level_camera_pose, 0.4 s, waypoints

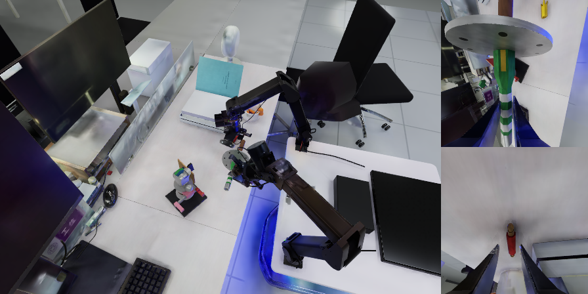R 83 997 852, 10 98 19, -88 0 47, 35. L 43 778 484, -61 72 33, 64 69 -34, 18. Camera 1023, 0 79 62, 100 0 0
R521749463510598519412500547035 L511694371439572533564569466018

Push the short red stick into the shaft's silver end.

R521753464510598519412500547036 L511695371439572533564569466000
